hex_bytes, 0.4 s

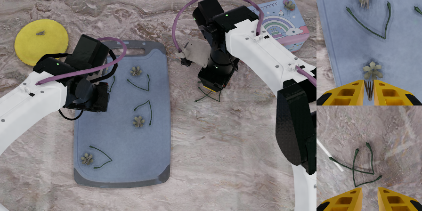R 126 817 383, 0 100 1, 50 -1 87, 17. L -172 808 328, 3 97 24, 99 1 -13, 10. Camera 871, -2 93 36, 100 2 0

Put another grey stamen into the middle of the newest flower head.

8A683E8D27EF82A806D468248358C17E88427F3EF5
